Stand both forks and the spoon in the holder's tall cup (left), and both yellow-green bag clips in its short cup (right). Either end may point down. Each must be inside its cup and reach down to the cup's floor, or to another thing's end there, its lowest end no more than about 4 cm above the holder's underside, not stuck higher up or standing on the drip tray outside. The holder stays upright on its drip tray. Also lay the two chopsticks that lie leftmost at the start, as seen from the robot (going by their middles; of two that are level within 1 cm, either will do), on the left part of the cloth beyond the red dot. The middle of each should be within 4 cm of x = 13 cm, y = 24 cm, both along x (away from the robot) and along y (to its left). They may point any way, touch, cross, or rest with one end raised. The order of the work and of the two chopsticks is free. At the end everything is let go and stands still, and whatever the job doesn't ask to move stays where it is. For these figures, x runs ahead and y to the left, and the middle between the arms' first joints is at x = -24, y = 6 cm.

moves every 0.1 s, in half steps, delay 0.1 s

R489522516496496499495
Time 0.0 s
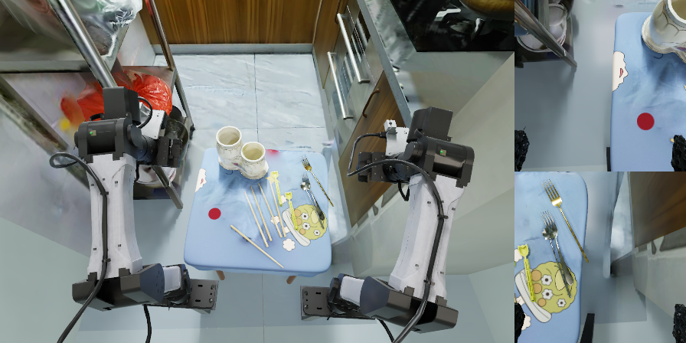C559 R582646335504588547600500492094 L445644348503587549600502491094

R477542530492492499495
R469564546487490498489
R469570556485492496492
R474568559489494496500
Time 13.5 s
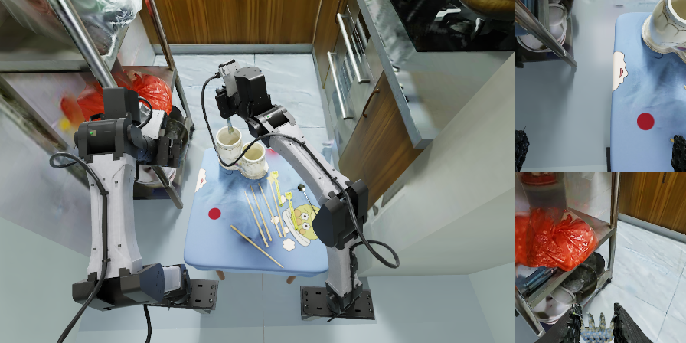C559 R481635397448533579583498555023 L445644348503587549600502491094

R497432509519502517500
R497432507519502517500
R497436507519502517500
R497436507519502517500
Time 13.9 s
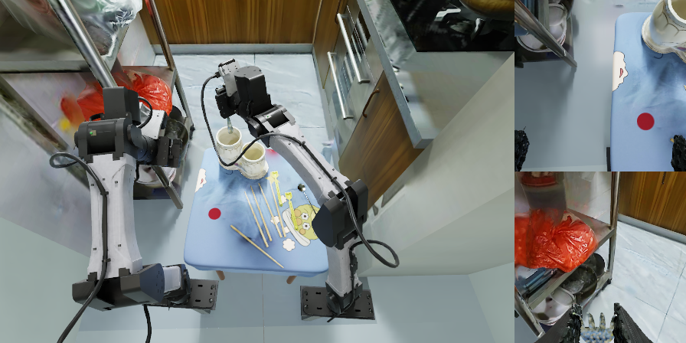C559 R481635397448533579583498555023 L445644348503587549600502491094

R497436507519502517500
R497436507519502517500
R497436507519502517500
R497438505517502517500
R497444505517502515500
R498452502514500512500
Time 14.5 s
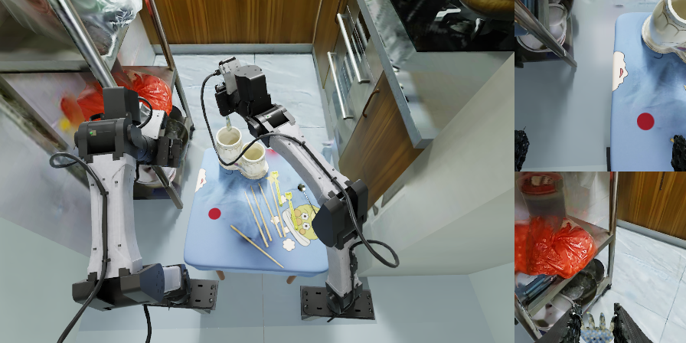C559 R481633398448529580584499554023 L445644348503587549600502491094

R500458500512500510500
R500462500510500508500
R500462500510500508500
R500464500509500507500
R500464500509500507500
R500464500511500506500
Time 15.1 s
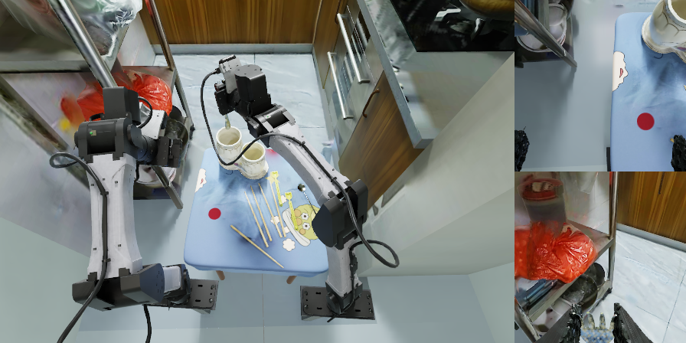C559 R480632398448528581584500554023 L445644348503587549600502491094

R500466500509500507500
R500466500509500507500
R500466500509500507500
R500466500509500507500
R500466500509500507500
R500468500509500507500
R500472500509500507500
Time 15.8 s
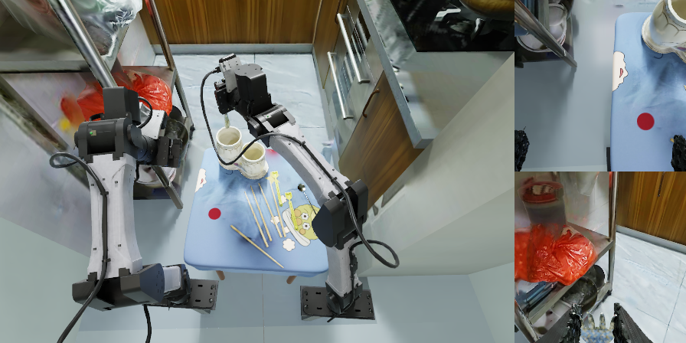C559 R480630399448526581584500554023 L445644348503587549600502491094

R502480498505500503500
R502486498
R501488496
R501490496
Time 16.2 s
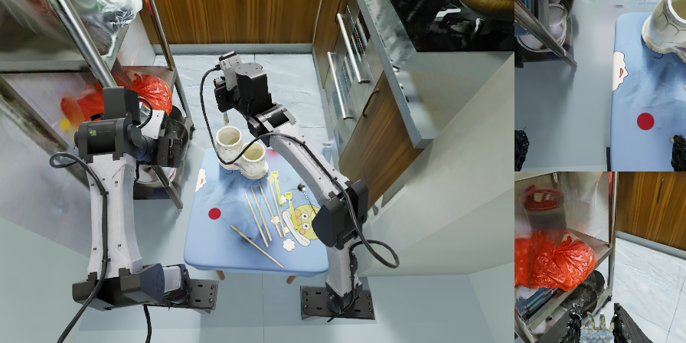C559 R480628399448523582584500554023 L445644348503587549600502491094

R502494498
R502494498
R502494498
R502494498
R502496498
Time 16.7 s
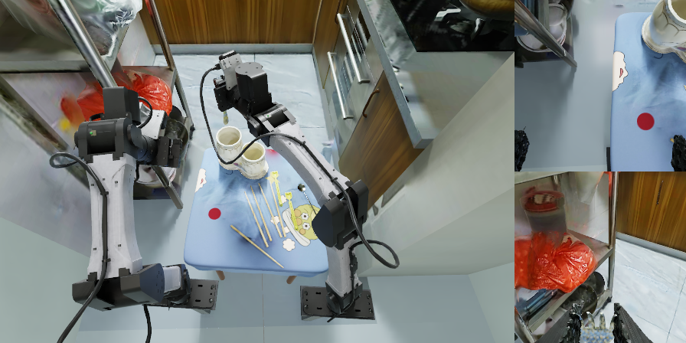C559 R480628399448523582584500554023 L445644348503587549600502491094

R502498498
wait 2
R502526498498500500509
R503554495498500498500
R503584495495500497500
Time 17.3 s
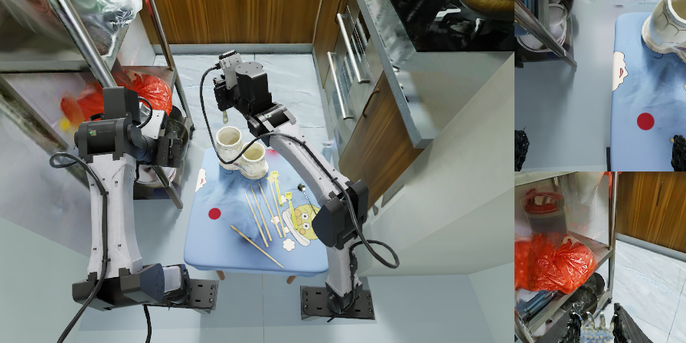C559 R480629399448523582584500554023 L445644348503587549600502491094

R505592491495498497500
R506544489
R506526487507498503500
R506522487507498505500
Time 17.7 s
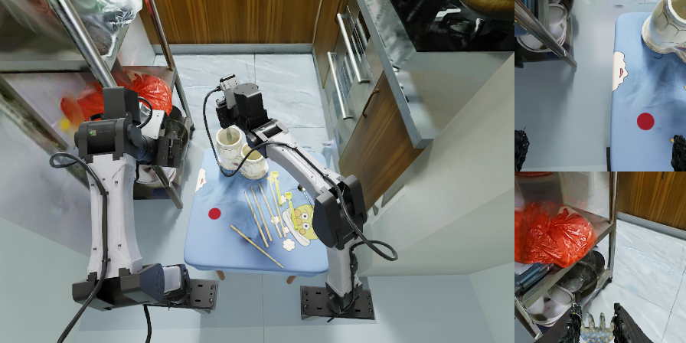C559 R480648400449531580584500554023 L445644348503587549600502491094

R508518486507498503500
R506536487502498502500
R506544487
R506540487
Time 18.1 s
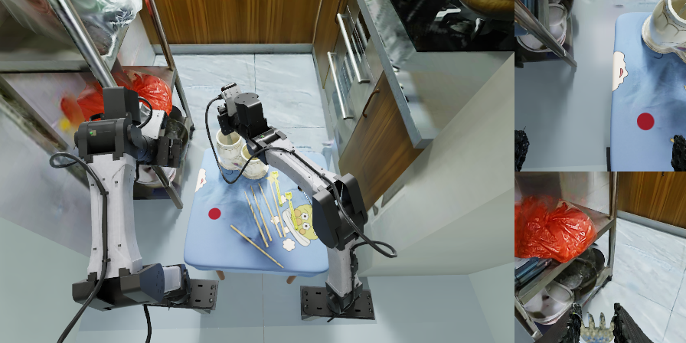C559 R480655399449531580584500554023 L445644348503587549600502491094

R506542487502498502500
R502534489502498502500
R502538489
R502544489
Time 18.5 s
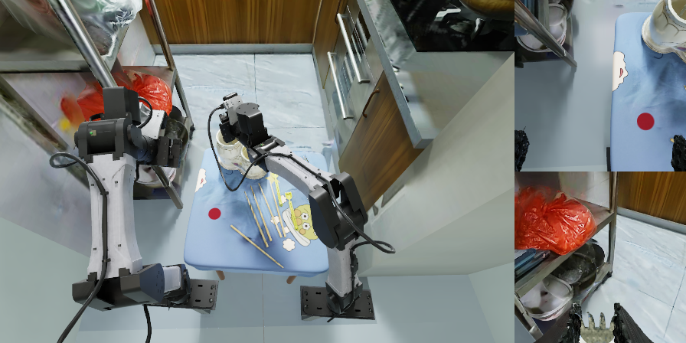C559 R481663398449531580584500554023 L445644348503587549600502491094

R502544489
R502542489498498498500
R501536492
R501538492
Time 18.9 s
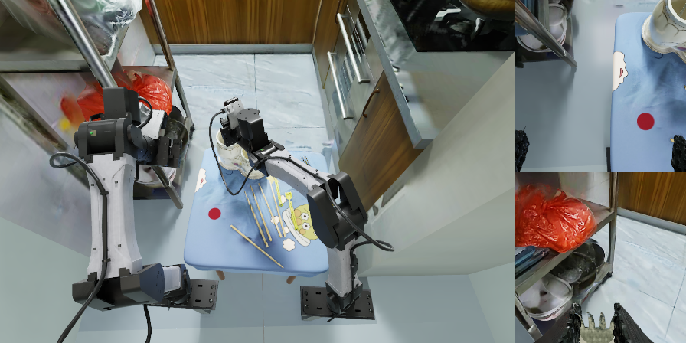C559 R481666398449530581584499554023 L445644348503587549600502491094

R503544491493498497500
R503552491493498497500
R503556491493498495500
R503558491493498495500
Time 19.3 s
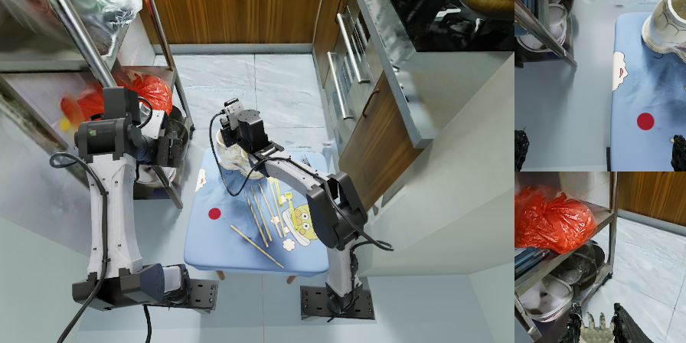C559 R481666398449529581584500554023 L445644348503587549600502491094

R503554491493498495500
R501552494491498495500
R501550494491498495500
R501550494491498495500
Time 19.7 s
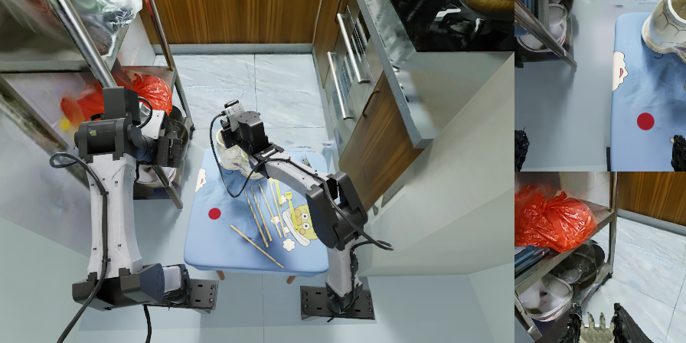C559 R481667398449529581584500554023 L445644348503587549600502491094

R501550494491498495500
R501550494493498495500
R501550494493498495500
R501550494491498495500
R501552494491498495500
R501552494491498495500
R501552494491498495500
R503552493491498495500
R501552494491498495500
R501552494491498495500
R503552493491498495500
R501552494491498493500
R501552492491498493500
R503552493491498493500
R503552493491498493500
R503554493491498493500
R501552494491498493500
R503552493491498493500
R503552493491498493500
R501552492491498493500
R501552492491498493500
R503562493491498493490
R503570493491498493490
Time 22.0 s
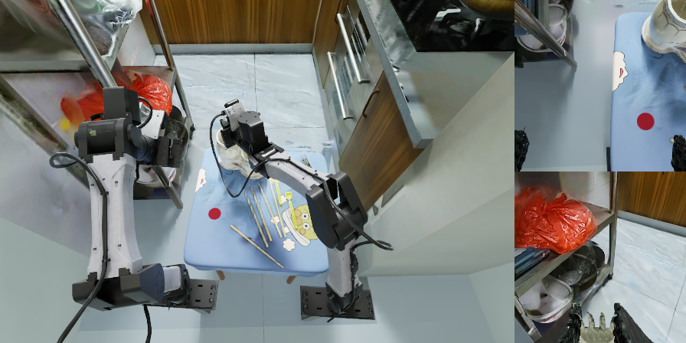C559 R481667398449528581584500554023 L445644348503587549600502491094

R503576493491498493490
R503576493491498493490
R503566493491498495514
R501554494493498495513
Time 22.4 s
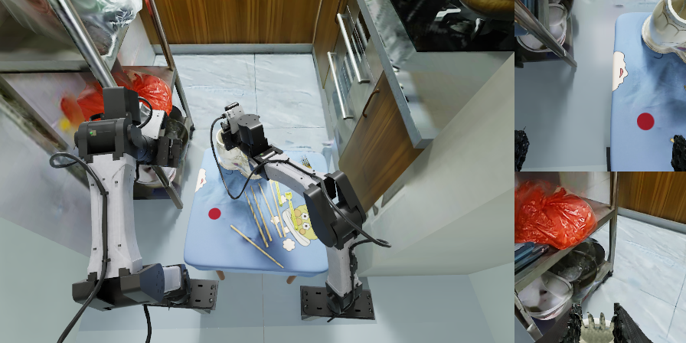C559 R481670398449529581584500554024 L445644348503587549600502491094

R501548494493498495509
R503550491493498495500
R503552491491498495500
R503554491491498495500
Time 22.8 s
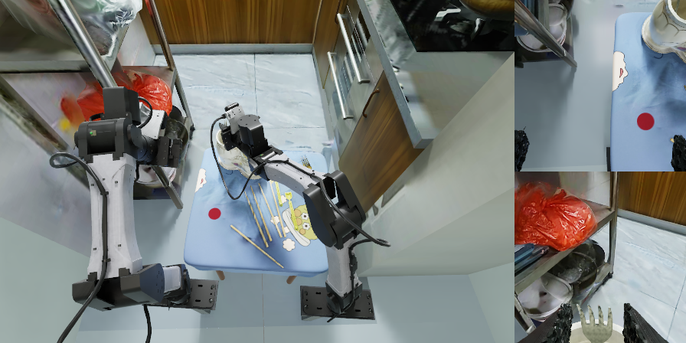C559 R481670398449528581584500554034 L445644348503587549600502491094

R517532471480500489500
R530512452471502485500
R551510430459502477500
R569496417455504475500
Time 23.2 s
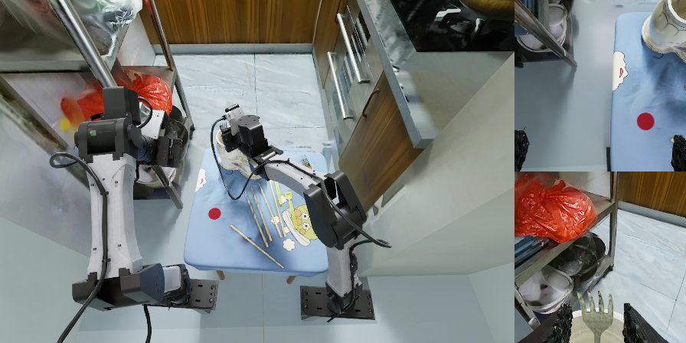C559 R482672396450535579585500553034 L445644348503587549600502491094

R565492428462504480500
R574518436460506479500
R583544441455506475500
R584552445455506475500
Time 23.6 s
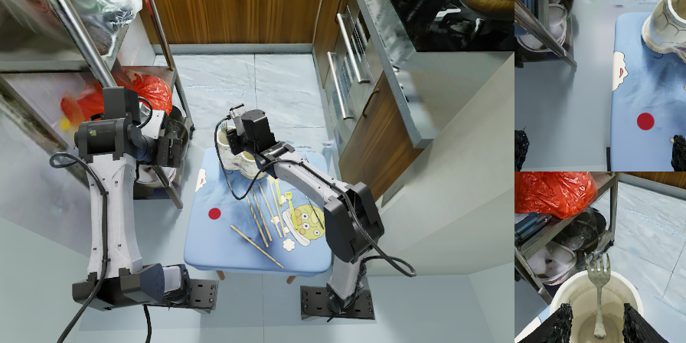C559 R489668387454549574585502553034 L445644348503587549600502491094

R592548446455506477500
R592538444458504479500
R584532443460502482500
R587532440458502481500
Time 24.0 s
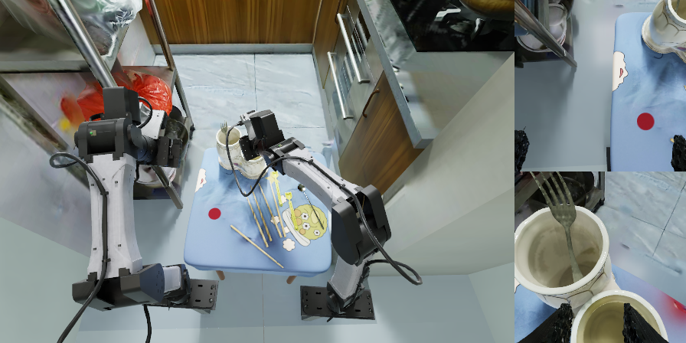C559 R501676382464566566588501547034 L445644348503587549600502491094

R586536434456500481500
R578534434458498483500
R581536429457496483495
R582534425457496483495
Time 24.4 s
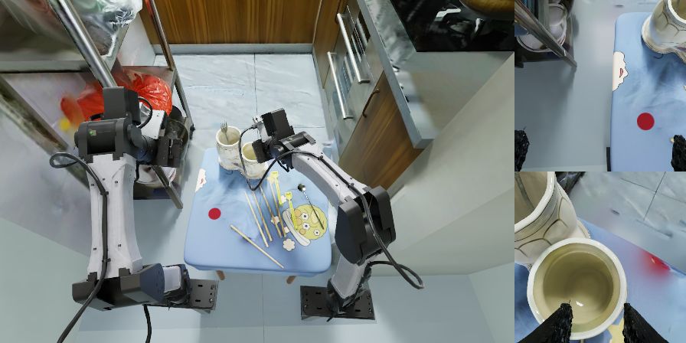C559 R512681378473578556591501542033 L445644348503587549600502491094

R577530428459496485500
R578532426457496485500
R580534421455496485500
R580536421455496485500
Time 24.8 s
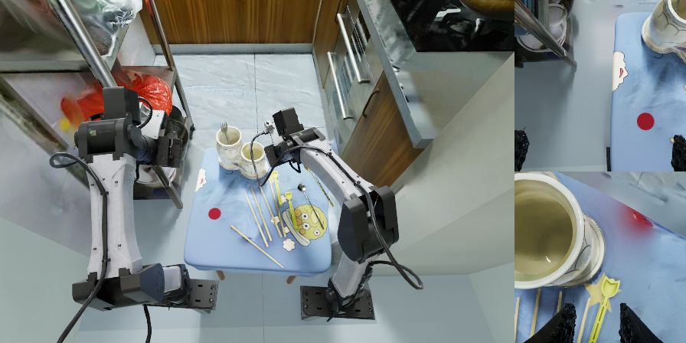C559 R523685374481588544592500540030 L445644348503587549600502491094

R583544419451498484500
R583550417448498483500
R575550420451496484500
R577562418444498481500
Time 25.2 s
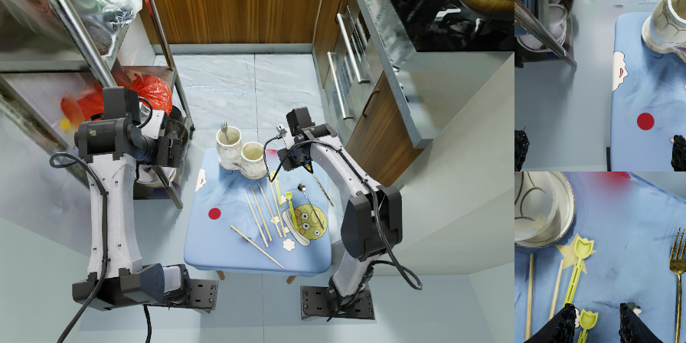C559 R535688368488594533593498538030 L445644348503587549600502491094

R581572417438498480500
R568566421444498483500
R570564421444500481495
R565560420444500481495
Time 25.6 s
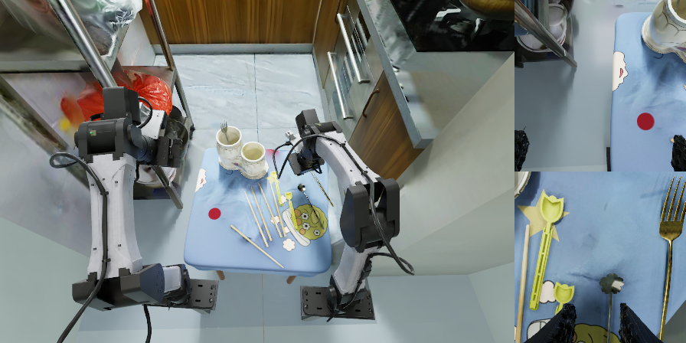C559 R544695365495598517593499536029 L445644348503587549600502491094

R564560422444500481500
R553548428453500484500
R533542435459498487500
R521538444464498490500
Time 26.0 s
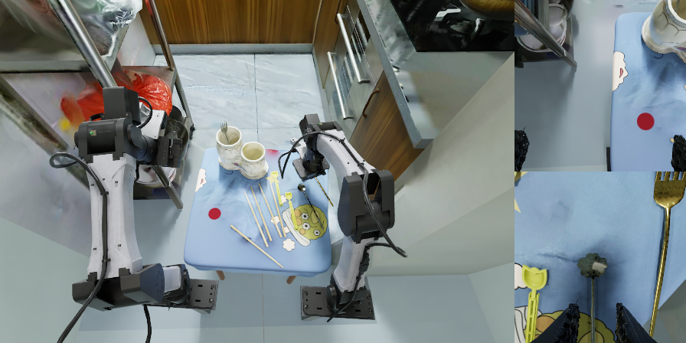C559 R550701362501600504594497535026 L445644348503587549600502491094

R515542447466498492500
R513544445466498494500
R513538445468500493500
R511536447468500493500
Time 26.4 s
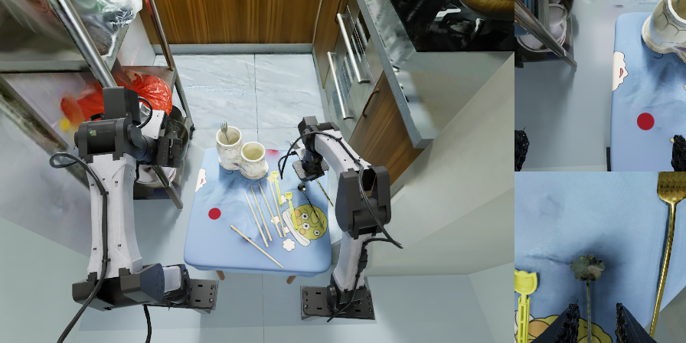C559 R551705362503600501594497535026 L445644348503587549600502491094

R512538449468500493500
R510538450470500493500
R508532452473500495500
R506522454475500496500
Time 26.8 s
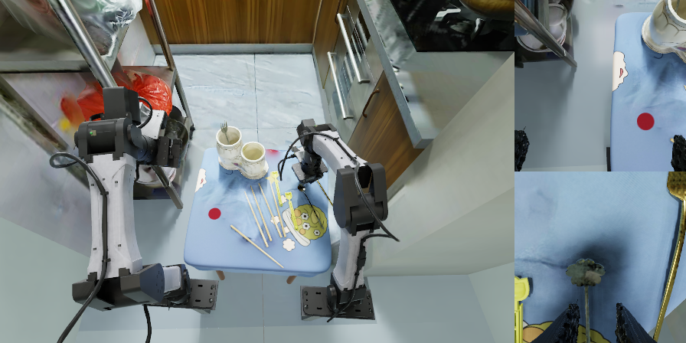C559 R552708361505600497594497535026 L445644348503587549600502491094

R506520454477500496500
R506518454477500496500
R507518456477500496500
R509518456477500496500
R509518456477500496500
R509516456477500496500
R509516456477500496500
R509516456477500496500
R509516456477500496500
R509516456477500496500
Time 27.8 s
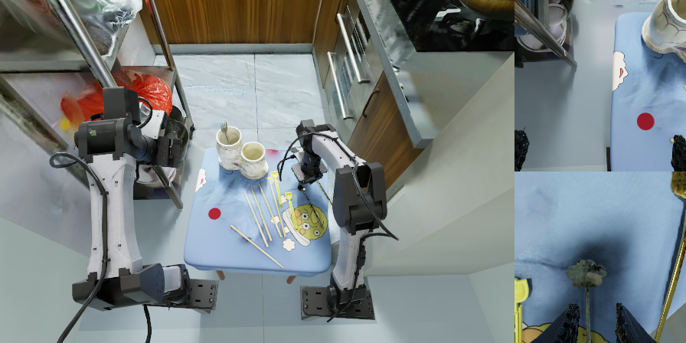C559 R551709361505600496594497535026 L445644348503587549600502491094

R509514456477500496500
R507508458479500497500
R506502464484500499500
R505500469487500498500
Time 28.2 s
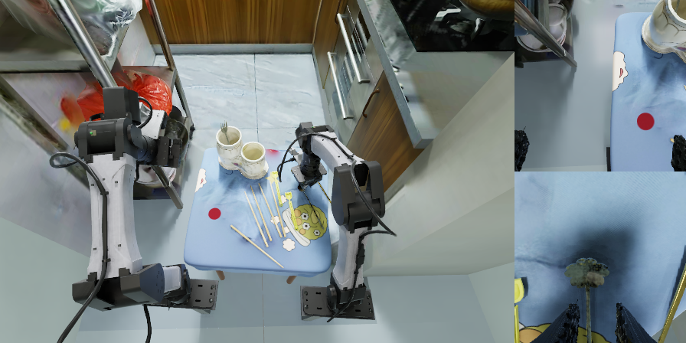C559 R552711359506600492594497535026 L445644348503587549600502491094

R505500469487500498500
R505500469487500498500
R505500469487500498500
R505500469487500498500
R505500469487500498500
R505500473487500498500
R504500477490500500500
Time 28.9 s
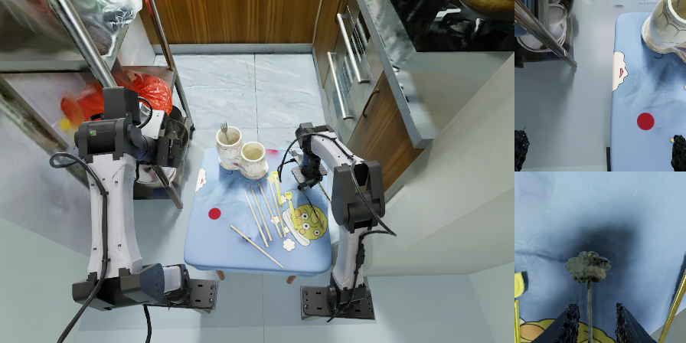C559 R552711358506599490594498535026 L445644348503587549600502491094

R503500483494500499500
R502502489
R501502492
R501502492
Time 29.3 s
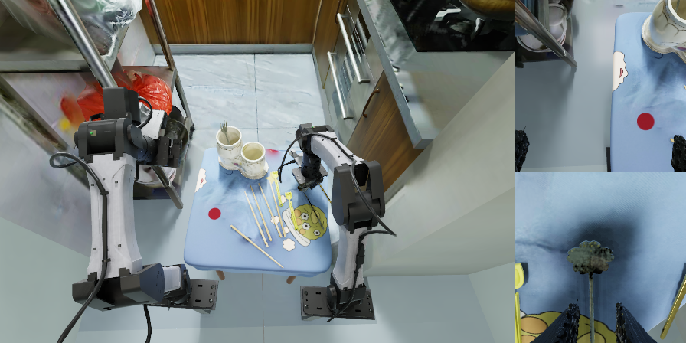C559 R552711356507599488594498535026 L445644348503587549600502491094

R502506487496500499500
R501512484494500499500
R501518482492500499500
R499520480491500497500
R499522482489502498500
R499526480489502498500
R501528480489502498500
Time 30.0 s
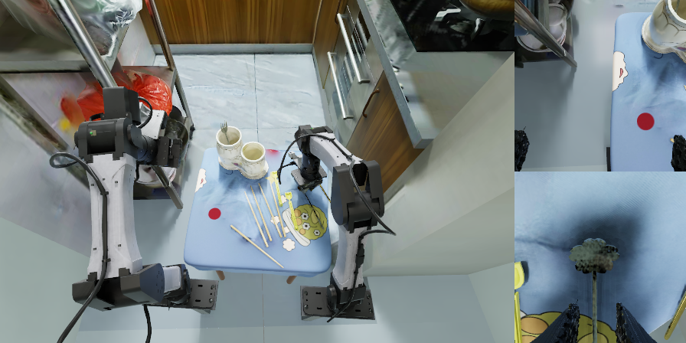C559 R552712355507599486594498535026 L445644348503587549600502491094

R503526479489502498500
R501526484489500498500
R502526486489500498500
R502528486489500498500
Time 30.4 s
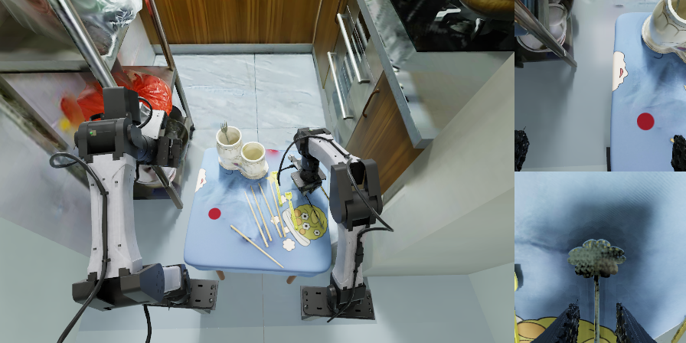C559 R552715354508598482594499535026 L445644348503587549600502491094

R502526486489500498500
R502522486492500499500
R504522485492500499500
R500500500500500500500
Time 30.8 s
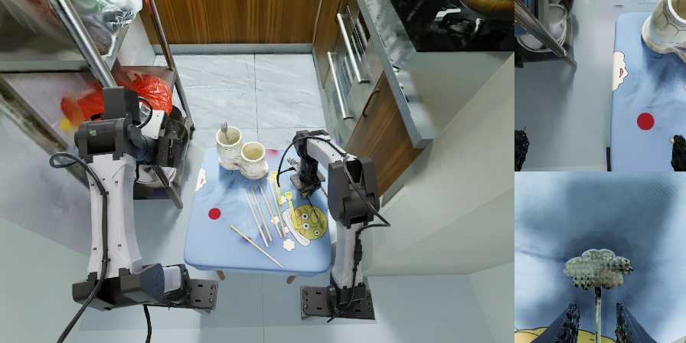C559 R552717353508598480594499535026 L445644348503587549600502491094

hold
R500498500
hold
R500498500500500500494
R500498500500500500494
R500498500500500500488
R500498500500500500489
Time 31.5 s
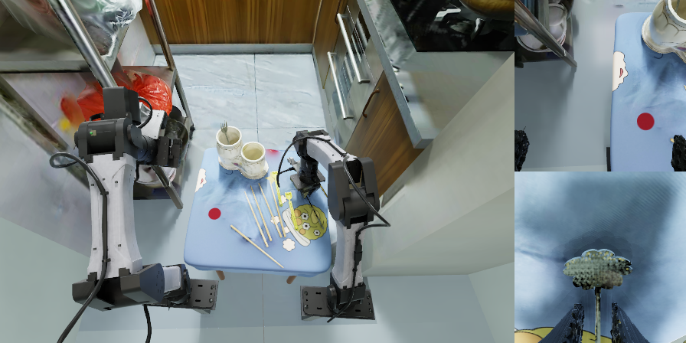C559 R552717353509598480594499535018 L445644348503587549600502491094

R500498500500500500491
R500498500500500500493
R500498500500500500494
R500498500500500500495
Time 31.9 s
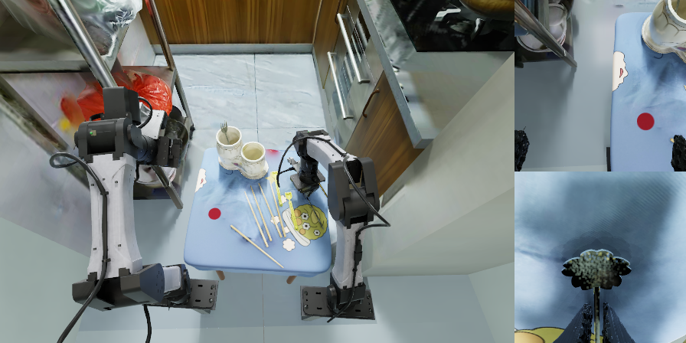C559 R552717353509598480594499535010 L445644348503587549600502491094

R500500500500500500504
R496468503
R491436508
R470402525514498508500
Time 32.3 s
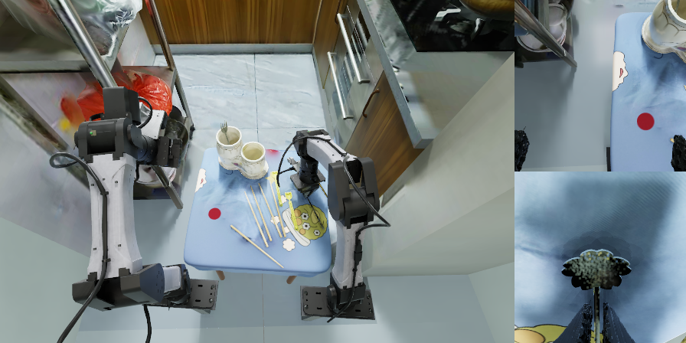C559 R552716353509597479594499535010 L445644348503587549600502491094

R453382534527496514500
R435374538536496520500
R423360546545496527500
R416354553550496532500
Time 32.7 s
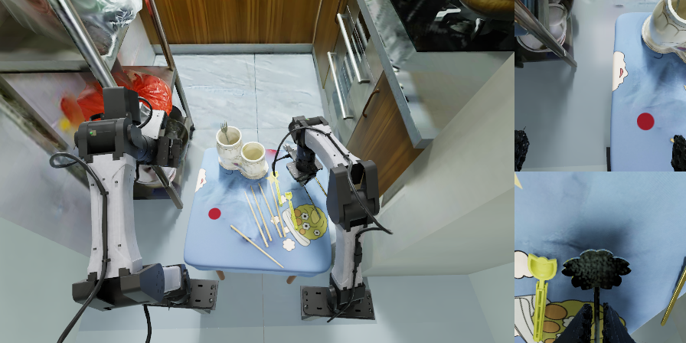C559 R546702360507599491593497538010 L445644348503587549600502491094

R412358554551496534500
R413364549551494534500
R413364549553494536500
R413362551555494537500
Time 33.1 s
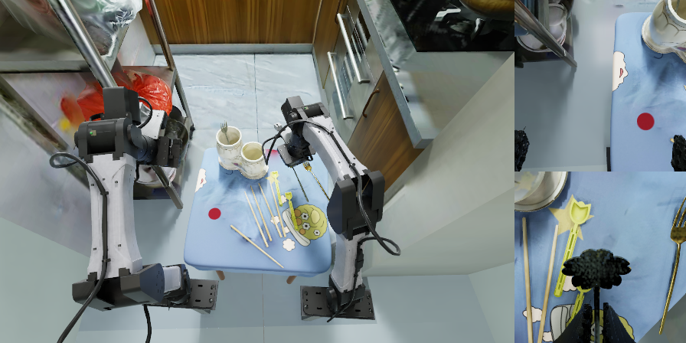C559 R535685367496599512591499541010 L445644348503587549600502491094

R413356558560494540500
R432382552551496534500
R432380552555494535500
R429370557559492536500
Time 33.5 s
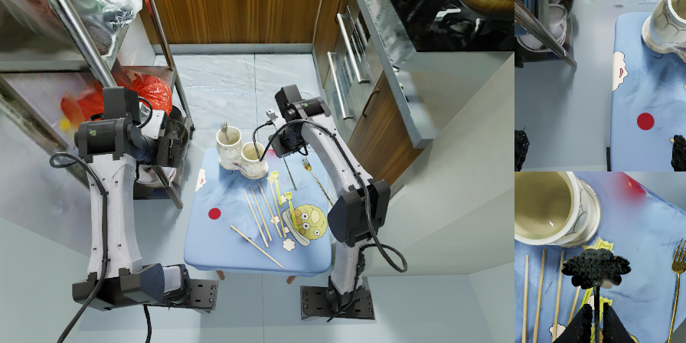C559 R526673370487595528590500543010 L445644348503587549600502491094

R417354561568492541500
R432372550557492537500
R432364550559492538500
R432364550561492538500
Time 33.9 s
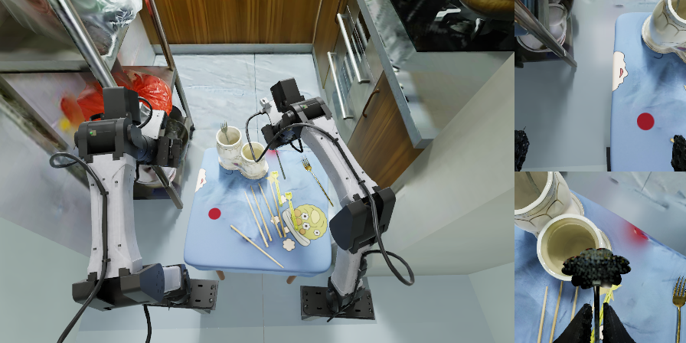C559 R518663375477587543589501545010 L445644348503587549600502491094

R422354552568490541500
R434374542559490536500
R438370539559490536500
R436366541563490538500
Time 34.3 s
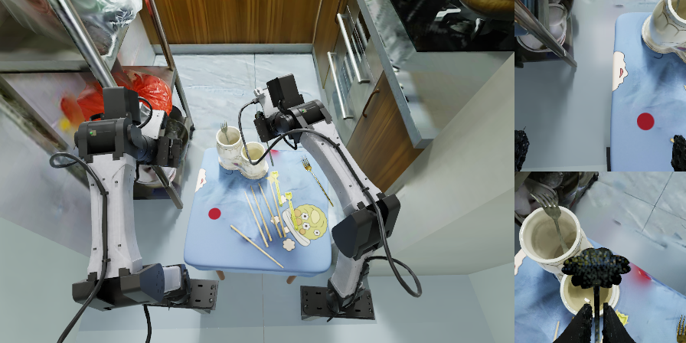C559 R511653379468575558588501548010 L445644348503587549600502491094

R428362541570488541500
R424356540575488544500
R443368534563490538500
R439374547557492535500
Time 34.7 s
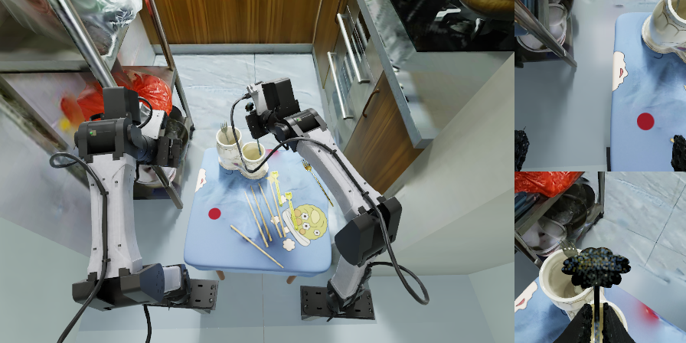C559 R503648383460561568586500551010 L445644348503587549600502491094

R434384554550494532500
R432398554546494529500
R431418559539494524500
R441436559532496521500
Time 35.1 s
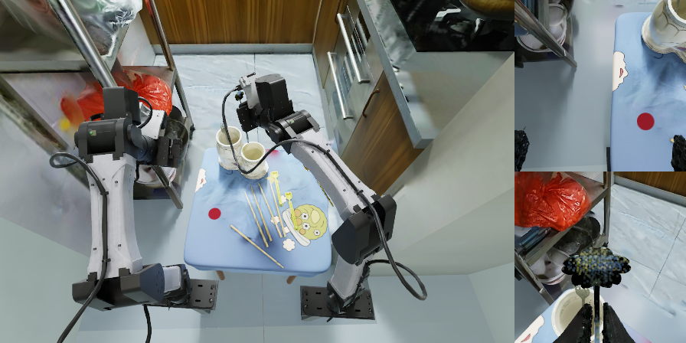C559 R495642387454549574585500553010 L445644348503587549600502491094

R451438555529498517500
R458434548527500518500
R464432541527500518500
R470432538527500518500
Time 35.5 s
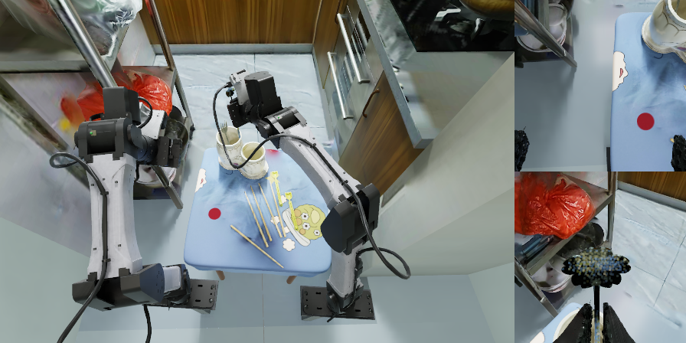C559 R489643393452547574584500554010 L445644348503587549600502491094

R474436535525500516500
R474438537525500516500
R474440535525500516500
R473442533525500514500
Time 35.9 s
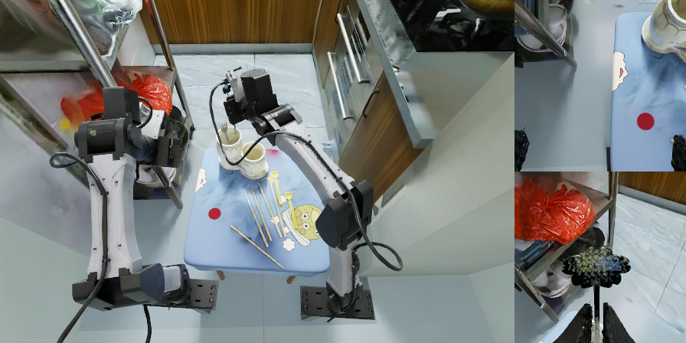C559 R487643395451546574584500554010 L445644348503587549600502491094

R476442528525500514500
R482440525525500514500
R485440521523500514500
R488438522523500514500
